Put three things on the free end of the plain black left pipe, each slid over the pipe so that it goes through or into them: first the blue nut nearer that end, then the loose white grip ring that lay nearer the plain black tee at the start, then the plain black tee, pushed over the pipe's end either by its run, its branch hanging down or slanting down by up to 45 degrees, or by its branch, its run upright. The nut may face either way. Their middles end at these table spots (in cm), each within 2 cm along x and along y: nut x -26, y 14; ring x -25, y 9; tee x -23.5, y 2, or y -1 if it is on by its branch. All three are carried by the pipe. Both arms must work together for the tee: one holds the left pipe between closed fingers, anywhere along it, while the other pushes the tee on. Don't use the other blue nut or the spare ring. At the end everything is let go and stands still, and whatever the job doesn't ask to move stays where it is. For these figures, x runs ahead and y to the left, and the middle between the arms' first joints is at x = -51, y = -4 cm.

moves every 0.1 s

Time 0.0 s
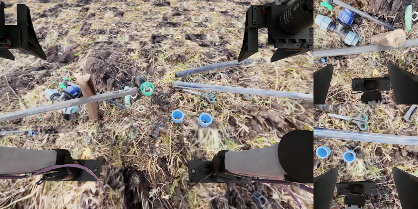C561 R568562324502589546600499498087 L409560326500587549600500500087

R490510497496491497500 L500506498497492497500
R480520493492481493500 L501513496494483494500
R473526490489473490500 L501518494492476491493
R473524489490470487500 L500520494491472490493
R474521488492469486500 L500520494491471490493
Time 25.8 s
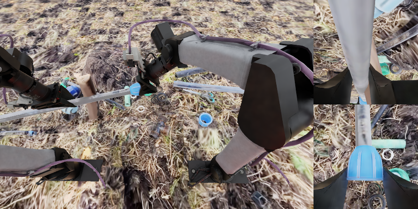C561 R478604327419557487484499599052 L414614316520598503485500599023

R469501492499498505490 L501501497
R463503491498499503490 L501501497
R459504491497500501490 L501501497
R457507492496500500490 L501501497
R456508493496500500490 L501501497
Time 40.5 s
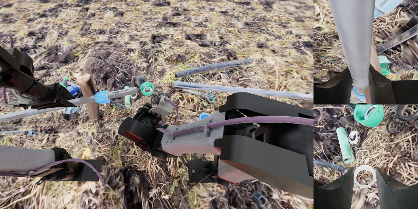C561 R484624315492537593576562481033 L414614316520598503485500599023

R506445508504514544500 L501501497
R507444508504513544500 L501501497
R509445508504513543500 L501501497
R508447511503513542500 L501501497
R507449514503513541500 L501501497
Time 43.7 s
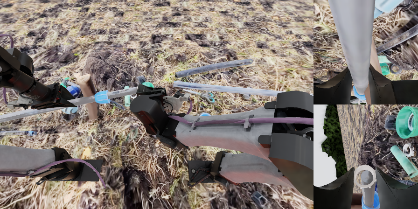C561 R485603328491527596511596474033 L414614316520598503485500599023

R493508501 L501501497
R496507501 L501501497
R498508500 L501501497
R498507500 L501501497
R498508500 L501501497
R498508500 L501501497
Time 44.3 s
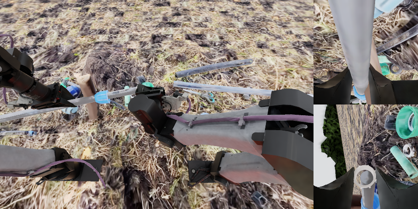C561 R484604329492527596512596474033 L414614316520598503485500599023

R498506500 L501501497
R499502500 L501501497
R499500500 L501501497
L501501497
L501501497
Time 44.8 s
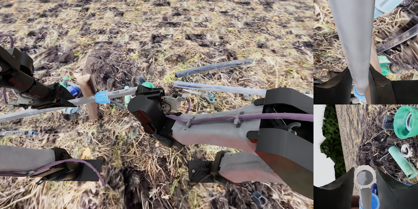C561 R484605329493528596512596473033 L414614316520598503485500599023

L501501497
L501501497
R498500498500502498500 L501501497
R498500497500504497500 L501501497
R498501500501503498500 L501501497
R501501505501503499500 L501501497
R502503507 L501501497
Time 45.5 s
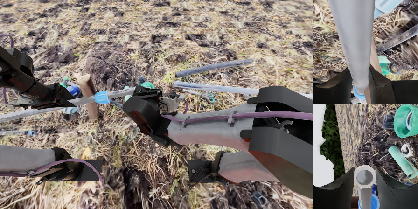C561 R482605329495528596512596473033 L414614316520598503485500599023

R501503509 L501501497
R501502507 L501501497
R502502505 L501501497
R501502503 L501501497
R500502503500499498500 L501501497
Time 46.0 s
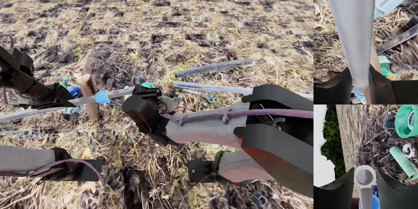C561 R481605330495527596512596474033 L414614316520598503485500599023

R499502503499498499500 L501501497
R498503502499497499500 L501501497
R496503501499496500500 L501501497
R494503499499494500500 L501501497
R491504497498491501500 L501501497
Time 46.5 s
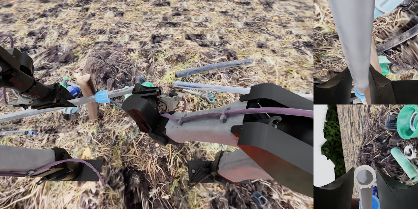C561 R481605331495526596513596475033 L414614316520598503485500599023

R489504496497489502500 L501501497
R489505496497489502500 L501501497
R492504496497491502500 L501501497
R492504495497492501500 L501501497
R493504495497493501500 L501501497
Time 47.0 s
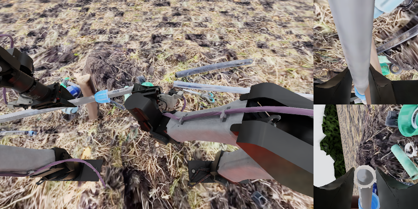C561 R480605331491527596513596475033 L414614316520598503485500599023

R493503495498493502500 L501501497
R493503495498493502500 L501501497
R494504495498493501500 L501501497
R494503495498494501500 L501501497
R494503495498495501500 L501501497
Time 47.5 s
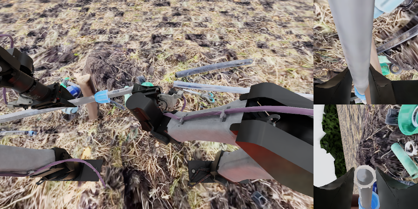C561 R479605331488527596513596475033 L414614316520598503485500599023

R495502495498496500500 L501501497
R496502496498496500500 L501501497
R496502496498496501500 L501501497
R496502496498496501500 L501501497
R496502496498496500500 L501501497
R496502496498496500500 L501501497
R496502496498496501500 L501501497
R496501496498496501500 L501501497
R496502496498496500500 L501501497
R496502496498496500500 L501501497
R496502496498496500500 L501501497
R490502495498493501500 L501501497
R485503494498490502500 L501501497
R476504493497487503500 L501501497
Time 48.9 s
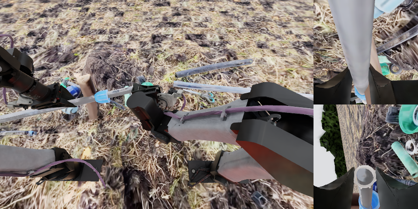C561 R479605331486527595512596474033 L414614315520598503485500599023

R468505491497485503500 L501501497
R455506488497483504500 L501501497
R442506486496480504500 L501501497
R449505489497485502500 L501501497
R461504491498491501500 L501501497
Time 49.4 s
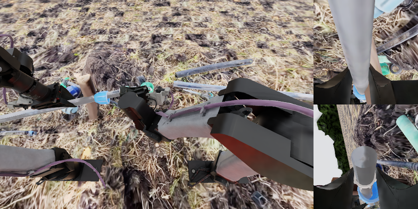C561 R464607328469529590512596473033 L414614316520598503485500599023

R473503494499495500500 L501501497
R481503496 L501501497
R490503499 L501501497
R494502499 L501501497
R497502500 L501501497
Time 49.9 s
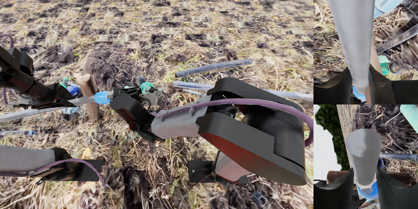C561 R459607327465529589513596474033 L414614316520598503485500599023

R497502500 L501501497
R497502500 L501501497
R497502500 L501501497
R498502500 L501501497
L501501497
L501501497
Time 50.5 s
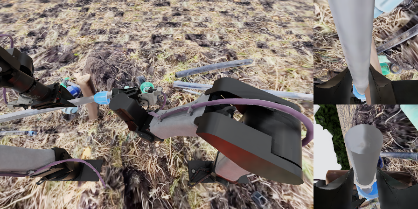C561 R457608327465530589513595473033 L414614316520598503485499599023

R501502501 L501501497
R502501501 L501501497
R502501501 L501501497
R502501501 L501501497
R502501501 L501501497
R502501501 L501501497
R502501501 L501501497
R502501501500501499518 L501501497
R502501501500501499518 L501501497
R501500500500501500512 L501501497
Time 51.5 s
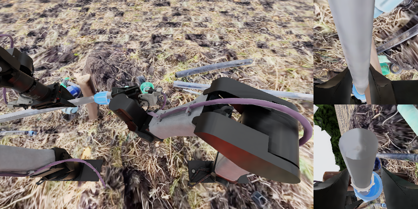C561 R458609327466531589514595472050 L414614316520598503485499599023

R500496500 L501501497
R500496500 L501501497
R499496500 L501501497
R499497500 L501501497
R499497500 L501501497
R499497499 L501501497
R499497499 L501501497
R500497500 L501501497
R500497500 L501501497
R499497500 L501501497
R499497499 L501501497
R500497499 L501501497
R500497500 L501501497
R500498500 L501501497
R500498500 L501501497
R500498499 L501501497
R500498500 L501501497
R502494486501495489500 L501501497
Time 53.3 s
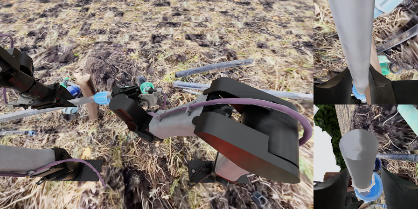C561 R458609327467532589515595472050 L414614316520598504485499599023

R504491472502491478500 L501501497
R505487468504484472500 L501501497
R505488474506481471500 L501501497
R507496482506478470500 L501501497
R506502483504474469500 L501501497
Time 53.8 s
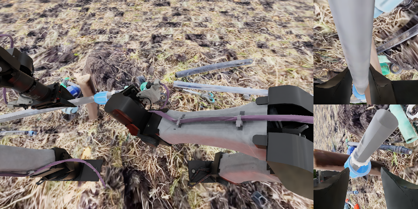C561 R462605316463542583551584481050 L414614316520598504485499599023

R506505485503471469500 L501501497
R506504487503470470500 L501501497
R507504489503469471500 L501501497
R506505489503468471500 L501501497
R507505489503468471500 L501501497
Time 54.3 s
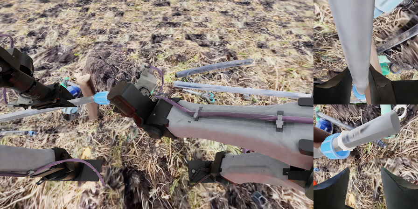C561 R466606312457556571580560502050 L414614316520598504485499599023

R507504490503468472500 L501501497
R508503490502468473505 L501501497
R508502492502468473505 L501501497
R508504492502467474500 L501501497
R509507493502467473500 L501501497
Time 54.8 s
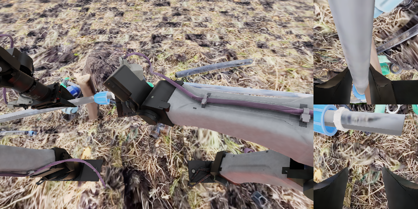C561 R472605308457572554589525537054 L414614316520598504485499599023

R511513494501466473500 L501501497
R511515494501465473500 L501501497
R511514495501465475500 L501501497
R511513496500464476500 L501501497
R512513497499463477500 L501501497
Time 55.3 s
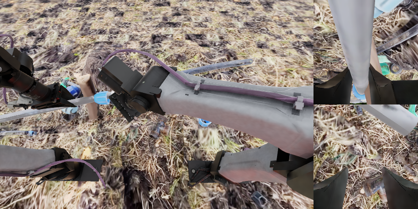C561 R478607306464585539571497571054 L414614316520598504485499599023

R513513498499462478500 L501501497
R513513498498461481505 L501501497
R513513499497460482505 L501501497
R513513499495459484500 L501501497
R512513499494459486500 L501501497
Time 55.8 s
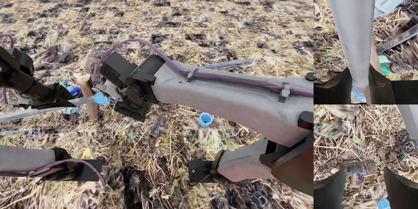C561 R485608306473593524530485594059 L414614316520598504485499599023

R512513500493458488500 L501501497
R511513500491457490500 L501501497
R511513501489457493500 L501501497
R511513501488457495500 L501501497
R510513501487457497500 L501501497
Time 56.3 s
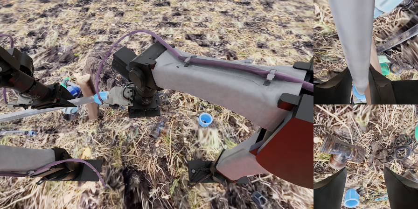C561 R493610307480598503481494598059 L414614316520598504485499599023

R509513501486456498500 L501501497
R508513502485456499506 L501501497
R508513502484457500506 L501501497
R507513502484457501500 L501501497
R508514502484457502500 L501501497
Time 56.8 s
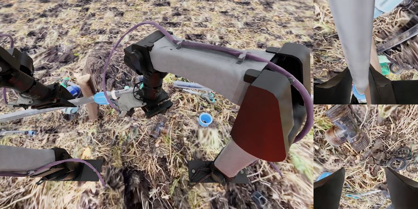C561 R500611309492597478436512576064 L414614316520598504485499599023

R507520501484459503500 L501501497
R507525500485462504500 L501501497
R504529496487472504500 L501501497
R502529493490482504500 L501501497
R502523491491490502500 L501501497
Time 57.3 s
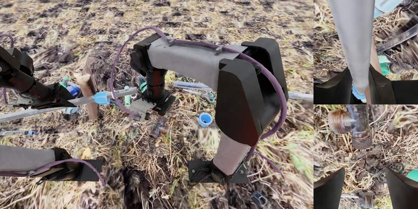C561 R502617310500595468413515546064 L414614316520598504485499599023

R504519489491495500500 L501501497
R503515490491498500500 L501501497
R503515490491500499500 L501501497
R503515490492501499500 L501501497
R503515490492501499500 L501501497
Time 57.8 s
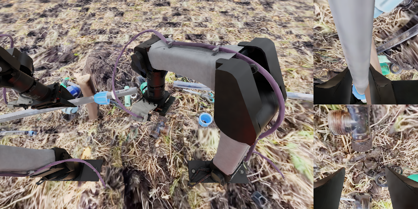C561 R502619310500594465411516543064 L414614316520598504485499599023

R503512491493501499500 L501501497
R501506495496501500500 L501501497
R500502497 L501501497
L501501497
L501501497
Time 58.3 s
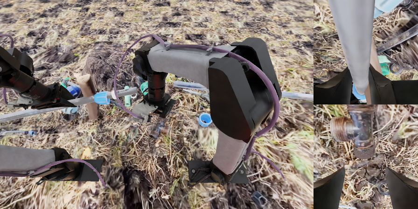C561 R502621308500592461411518543064 L414614316520598504485499599023

L501501497
L501501497
R500510498499496500500 L501501497
R499519496498493500500 L501501497
R500524495498493500500 L501501497
R501522495499495500500 L501501497
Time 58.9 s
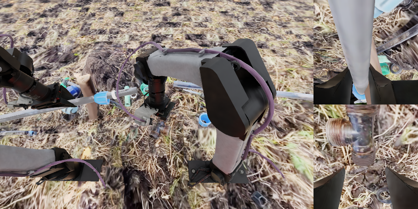C561 R503627307501591460410518539064 L414614316520598504485499599023

R501514496 L501501497
R500511496 L501501497
R500510497 L501501497
R500510496 L501501497
R500509496 L501501497
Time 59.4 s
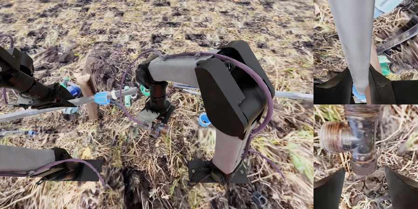C561 R503632306501591460409518538064 L414614316520598504485499599023

R499507497 L501501497
R499506497 L501501497
R499507497 L501501497
R499508497 L501501497
R498505497 L501501497
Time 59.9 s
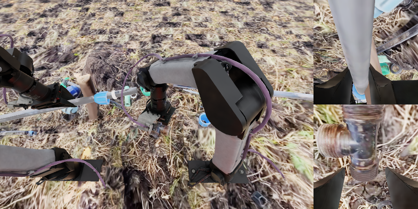C561 R504635306501591460409518538064 L414614316520598504485499599023

R498503498 L501501497
R498501498 L501501497
R498501498 L501501497
R498501498500499500462 L501501497
R497500499500499500462 L501501497
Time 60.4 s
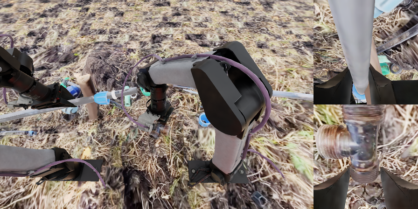C561 R504635305501591459409518538044 L414614316520598504485499599023

R498500499500499500478 L501501497
R498500499500499500487 L501501497
R498500499500499500487 L501501497
R498500499500499500487 L501501497
R498500499 L501501497
R498500499 L501501497
R498500499 L501501497
R498500499 L501501497
R498500499 L501501497
R498500499 L501501497
L501501497
R498500499 L501501497
L501501497
L501501497
L501501497
L501501497
L501501497
R498486500503500500490 L501501497
R498472500506501500490 L501501497
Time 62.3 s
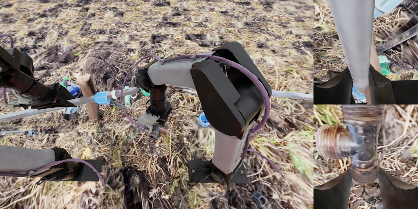C561 R504635305503592460409519537040 L414614316520598504485499599023

R497462502515504501490 L501501497
R496454512525507504490 L501501497
R499459516532511506490 L501501497
R505471514533514504490 L501501497
R509483513533517503490 L501501497
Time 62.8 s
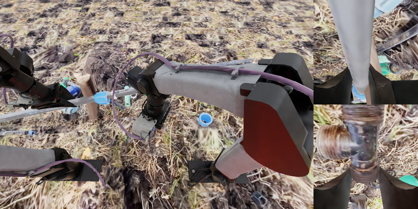C561 R499624305493599489410499543040 L414614316520598504485499599023

R510486514533519503490 L501501497
R512486515533521505490 L501501497
R512485517533522507490 L501501497
R512485517532523509490 L501501497
R512484518531524511490 L501501497
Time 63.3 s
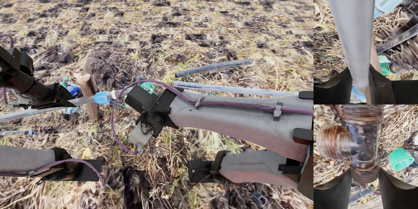C561 R497624308482594529420469552040 L414614316520598504485499599023

R512484518529525514490 L501501497
R513482518528525517490 L501501497
R513482518527526519490 L501501497
R513481517525526521490 L501501497
R513481517524526522490 L501501497
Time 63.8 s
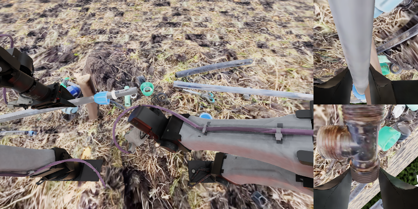C561 R495623311471576558442438552040 L414614316520598504485499599023

R514481516523526523490 L501501497
R514478517522525523490 L501501497
R515480517520525522490 L501501497
R516481515514520514490 L501501497
R517482513509515507490 L501501497
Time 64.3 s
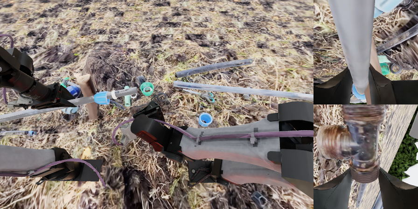C561 R494618315467549581475413542040 L414614316520598504485499599023

R515483511506512504490 L501501497
R512484510505509504490 L501501497
R510485509504509504490 L501501497
R510485509504508504490 L501501497
R509485509504508505490 L501501497
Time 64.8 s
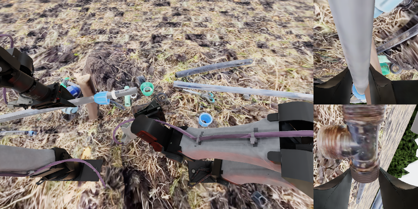C561 R495617316469548582475413542040 L414614316520598504485499599023

R508484509505508505490 L501501497
R506485507504507505490 L501501497
R504487506503505504490 L501501497
R501490504502503503490 L501501497
R499494502 L501501497
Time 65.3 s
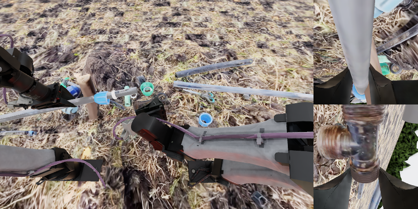C561 R497614317473544585481411540040 L414614316520598504485499599023

R498497501 L501501497
L501501497
L501501497
L501501497
L501501497
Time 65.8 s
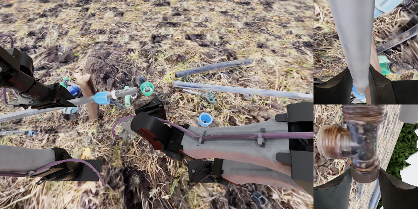C561 R497613318473544586482410540040 L414614316520598504485499599023

L501501497
R507496501501503498490 L501501497
R515491502501506495490 L501501497
R521486503503509494490 L501501497
R522482504504510495490 L501501497
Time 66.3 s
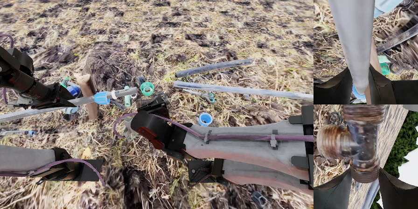C561 R501611318480546587477412541040 L414614316520598504485499599023

R516480506504509497490 L501501497
R511479508504508497490 L501501497
R503477510503506498490 L501501497
R500477510502505498490 L501501497
R498477510502504499490 L501501497
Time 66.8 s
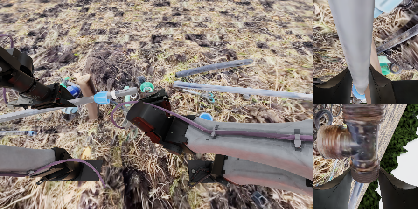C561 R504603321489544589477412541040 L414614316520598504485499599023

R497478510502503499490 L501501497
R496483508502502498490 L501501497
R495487506501502497490 L501501497
R494495504501501497490 L501501497
R493501503501501497490 L501501497
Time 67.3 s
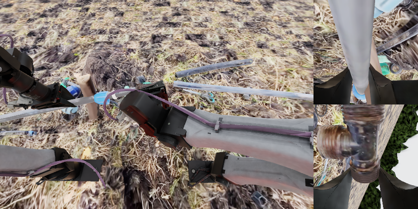C561 R502595324491542590480411540040 L414614316520598504485499599023

R495507501500500496490 L501501497
R497506501500500497490 L501501497
R498504501 L501501497
R498504501 L501501497
R498504500 L501501497
R498504500 L501501497
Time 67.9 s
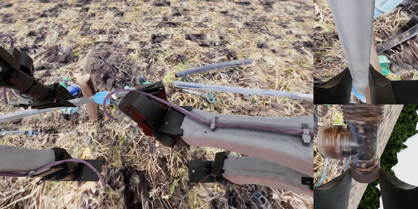C561 R501596324492542590479411540040 L414614316520598504485499599023

R499504501 L501501497
R499503500 L501501497
L501501497
L501501497
L501501497
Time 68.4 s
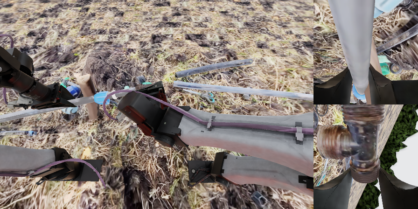C561 R501597324493542590477411540040 L414614316520598504485499599023

L501501497
L501501497
R498501499 L501501497
R497501499 L501501497
R497504502 L501501497
R498505505 L501501497
R499506507 L501501497
R501508508 L501501497
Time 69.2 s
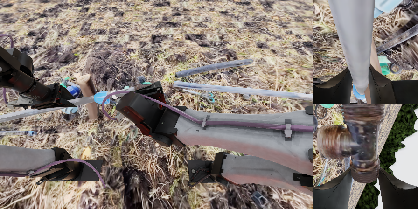C561 R500597325493541591478410538040 L414614316520598504485499599023

R500508505 L501501497
R500508503 L501501497
R499507501 L501501497
R499506500 L501501497
R498506500 L501501497
R497506501 L501501497
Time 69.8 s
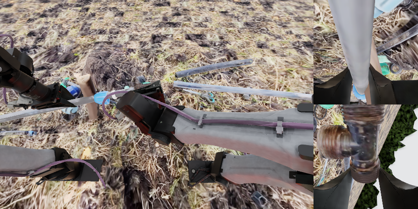C561 R499598326493541591477411538040 L414614316520598504485499599023

R496507501497498502490 L501501497
R494506501497497503490 L501501497
R492507502497494505490 L501501497
R490508503496492507490 L501501497
R492510502496492506490 L501501497
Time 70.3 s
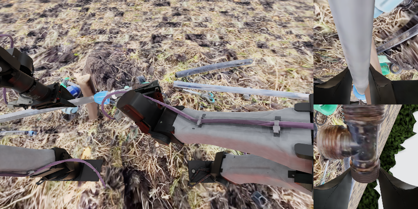C561 R498599327490541591478410538040 L414614316520598504485499599023

R495509500496494505490 L501501497
R496508499496494504490 L501501497
R497507499496495503490 L501501497
R498506498497496503490 L501501497
R499505498497497502490 L501501497
